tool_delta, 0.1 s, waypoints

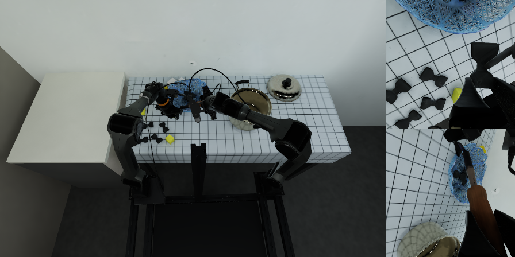R 35 756 516, -25 79 56, -27 -61 74, 30. L -116 891 527, 28 96 0, 89 -26 -38, 32. Camera 1008, -2 89 46, 100 2 0

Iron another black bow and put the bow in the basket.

R499495505502499500470 L500500500501501499468
